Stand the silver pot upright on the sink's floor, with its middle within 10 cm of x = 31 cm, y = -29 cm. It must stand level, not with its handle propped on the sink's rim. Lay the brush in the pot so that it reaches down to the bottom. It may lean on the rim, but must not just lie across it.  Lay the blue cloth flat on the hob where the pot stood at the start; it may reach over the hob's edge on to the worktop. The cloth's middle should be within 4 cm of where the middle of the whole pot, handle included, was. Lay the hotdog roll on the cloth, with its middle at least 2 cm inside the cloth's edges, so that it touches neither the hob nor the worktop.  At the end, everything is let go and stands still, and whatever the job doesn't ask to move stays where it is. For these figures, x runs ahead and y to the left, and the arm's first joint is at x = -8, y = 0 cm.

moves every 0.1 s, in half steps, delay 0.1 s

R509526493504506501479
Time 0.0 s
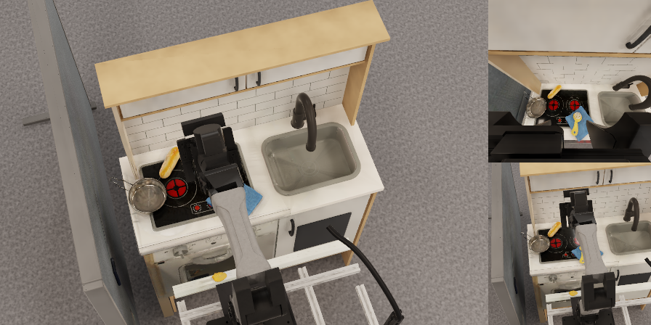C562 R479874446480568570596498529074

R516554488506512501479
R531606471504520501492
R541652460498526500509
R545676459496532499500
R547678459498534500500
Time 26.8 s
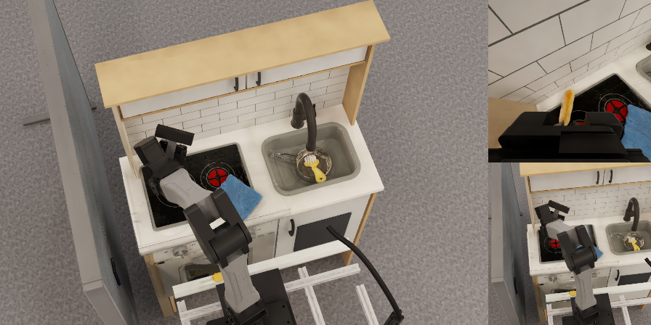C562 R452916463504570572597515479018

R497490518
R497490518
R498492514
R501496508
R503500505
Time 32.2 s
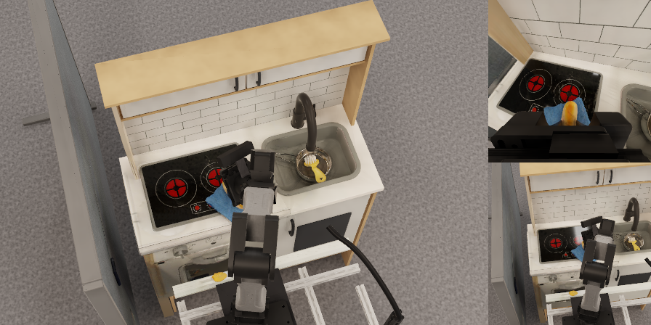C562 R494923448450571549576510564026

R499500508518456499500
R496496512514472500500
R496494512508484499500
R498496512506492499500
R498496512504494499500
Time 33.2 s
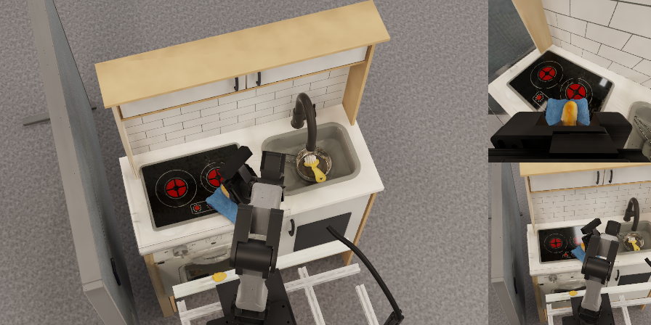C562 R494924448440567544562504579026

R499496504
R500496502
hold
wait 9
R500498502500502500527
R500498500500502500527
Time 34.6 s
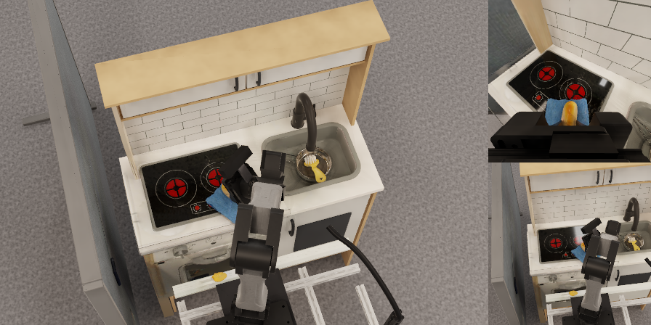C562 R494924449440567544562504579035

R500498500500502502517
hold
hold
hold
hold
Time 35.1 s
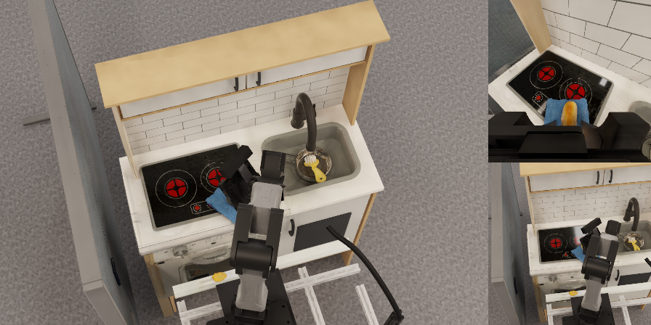C562 R494924449441568544562504578052

R498520502
R498544502
R475552492498506500500
R448562469488512502500
R422556457482522501500
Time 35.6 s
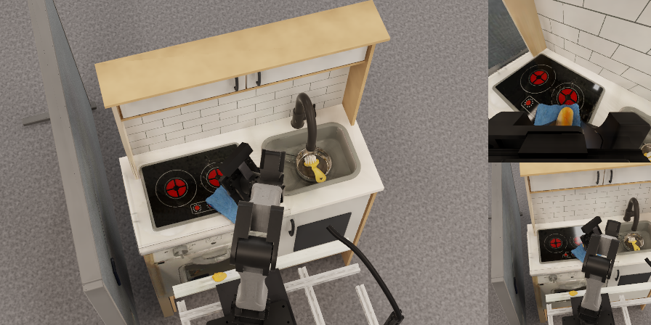C562 R492925454442563552564495577052

R412546456482530501500
R412542454480540499500
R420544453478546499500
R428544458478548497500
R435544463480550497500
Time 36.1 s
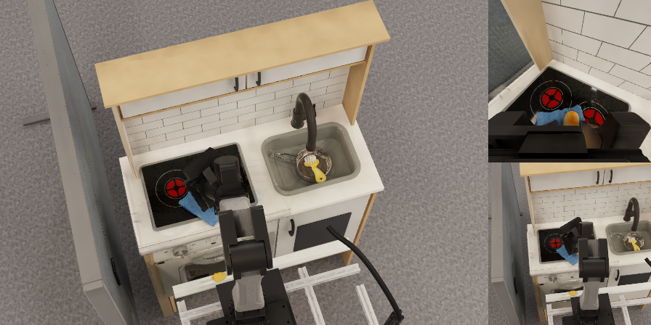C562 R469925452449562559574496567052

R438542468483552495500
R439544474485552496500
R438540482487552494500
R435540488487550494500
R437538488489550494500
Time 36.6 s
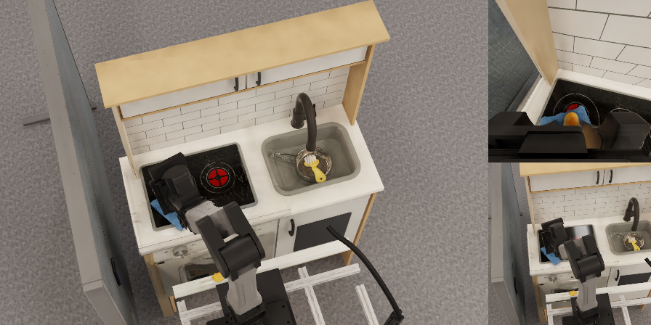C562 R450926450463564568588499548052

R437536490489550494500
R445530489491546492500
R451524490493540495500
R477524492495528495500
R491524494496518497500
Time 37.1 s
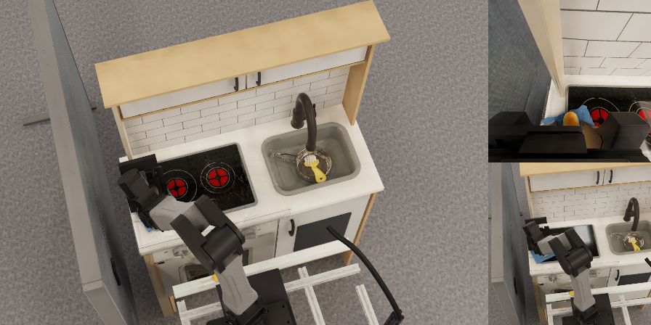C562 R436926449481566573596498526052

R503526492496510497500
R507526493497506495500
R506526491495502493500
R506526491495500493500
R504524490495500493500
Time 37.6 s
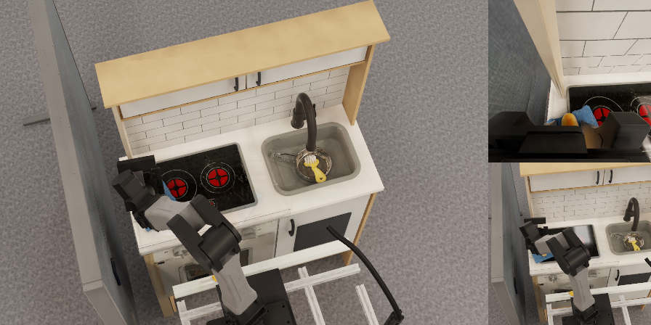C562 R436926449484565574598499522052

R504524490495498495500
R504522490494498497500
R506522489494498497500
R506520489494498497500
R506520489494498497500
R504520488494498497500
R506520491494498497500
R501498496498498502500
R496474501503498505500
R503466494503488505500
R508460487503476505500
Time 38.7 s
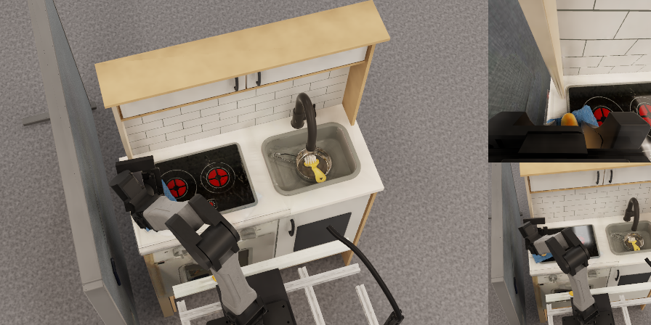C562 R436926450485565574598498521052

R516462476502466502500
R523466471500460500500
R529472472500460498500
R529478470500458498500
R523494473502464500500
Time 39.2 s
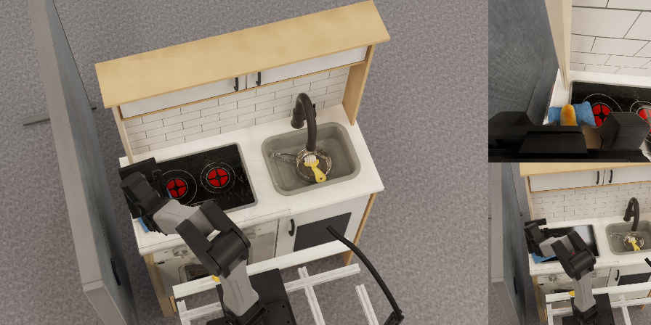C562 R439925443471569567591498541052

R516508478504470501500
R513522484504480501500
R515532484502488500500
R515530480498492500500
R516530478492492497500
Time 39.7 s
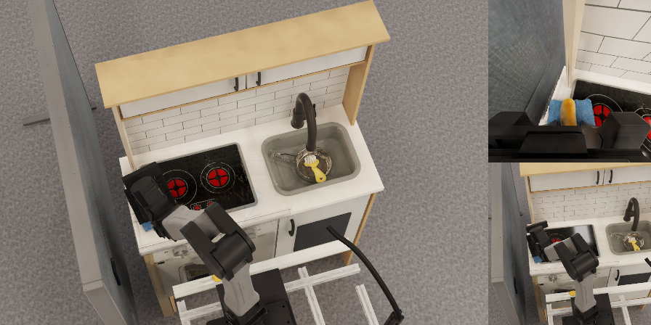C562 R440926443464564567587497549052

R516528478491492494500
R516528478491494494500
R516528478490494496500
R516528478490494496500
R516528478491494494500
R516526478493494495500
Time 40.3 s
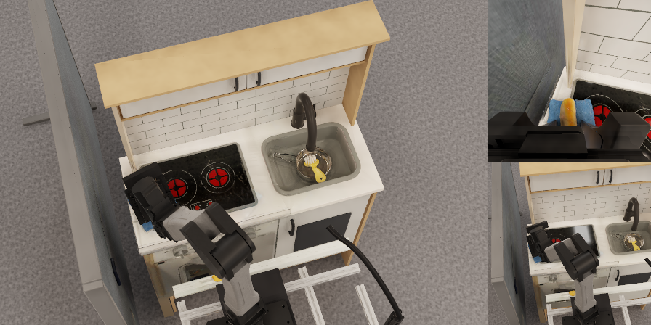C562 R440926443463564567587498550052

R516526478493494495500
R513528484491502494500
R510530489490512496500
R507530495492520497500
R508530501493526495500
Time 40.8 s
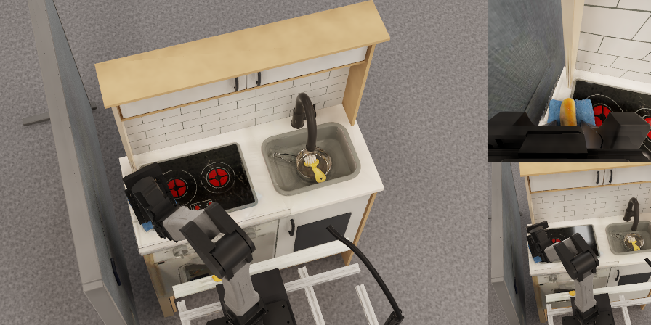C562 R439926444465564568588499547052

R506532503491528494500
R506532503491530494500
R501532504491530494500
R499530504491530494500
R491528505493530495500
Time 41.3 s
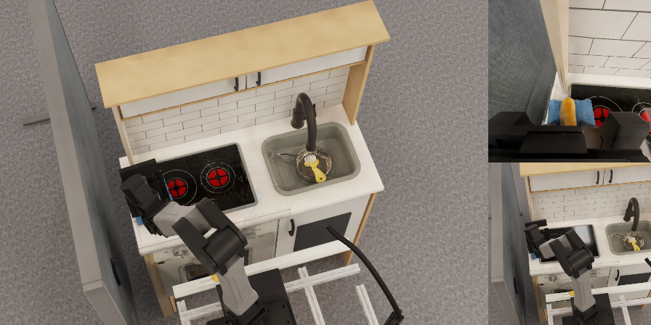C562 R437926448477564573595498531052

R485526504492528497500
R490526498492520499500
R497526491492512499500
R500528486492504501500
R500526486492502499500
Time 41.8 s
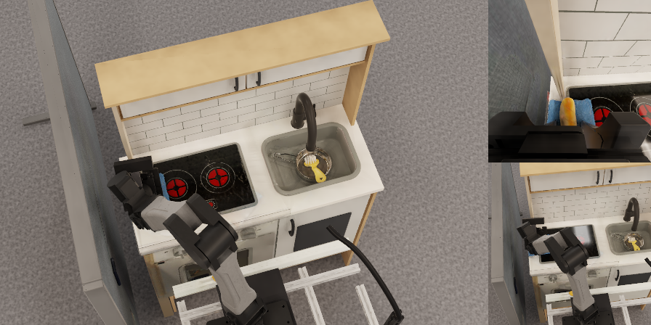C562 R435926450487564575598497519052

R500528486492500499500
R500526486492500499500
R500526486492500499500
R500526486492498499500
R499496494497498504500
R498464502505498509500
R511430492506498511500
R527396484508498511500
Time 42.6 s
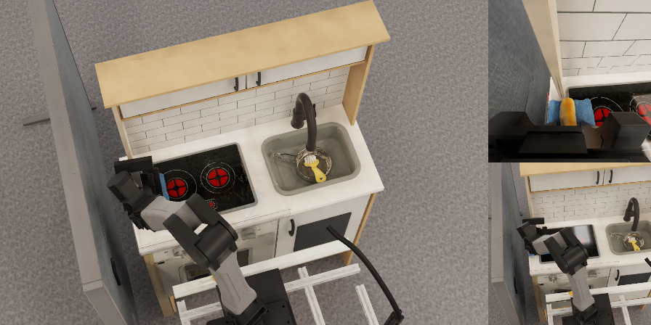C562 R435926449487565575598497519052

R553374462503498507500
R572364453501500504500
R572386457502502502500
R560412467504502503500
R535446483
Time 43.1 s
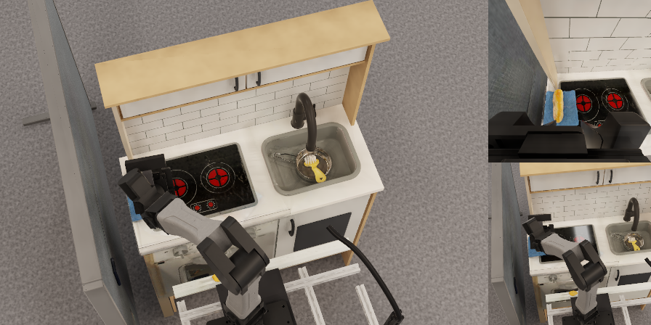C562 R447907439488569571598497520052

R521466495
R514476502506500503500
R516478503506500503500
R514476504506502503500
R512478504506502503500
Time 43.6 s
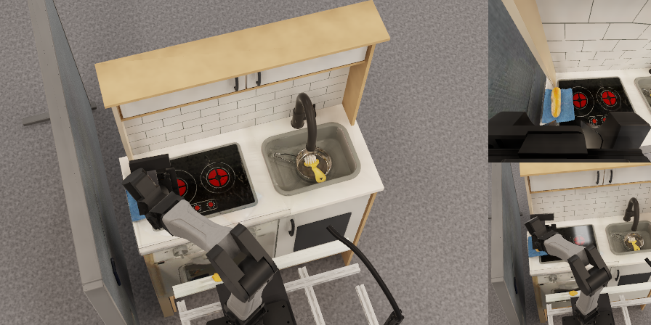C562 R449905438487569571598497520052

R506484503
R504494501
hold
hold
hold
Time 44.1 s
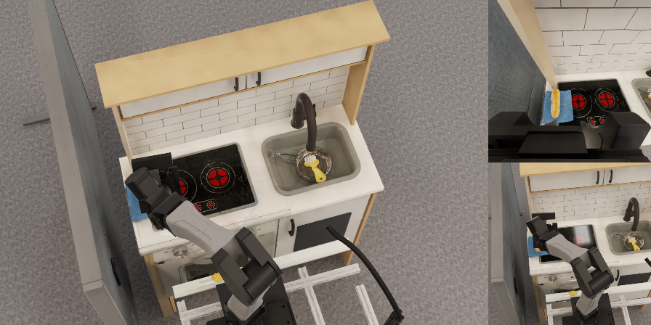C562 R449903438486568572598498520052

hold
hold
hold
hold
hold
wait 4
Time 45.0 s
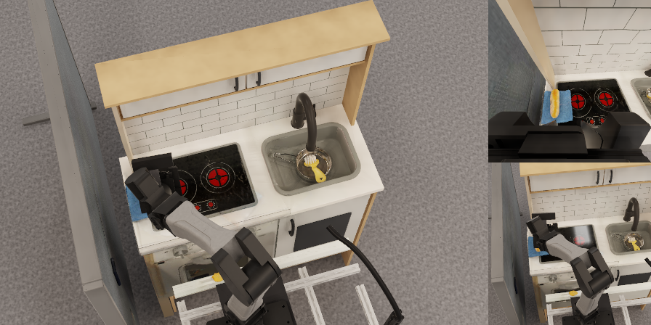C562 R450903438487568572598497520052

hold
hold
hold
hold
hold
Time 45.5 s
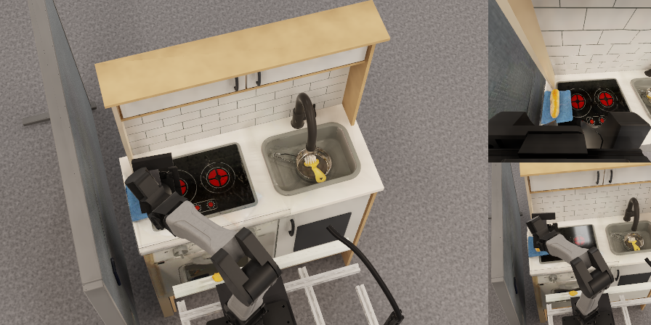C562 R450903438487568572598497520052

done
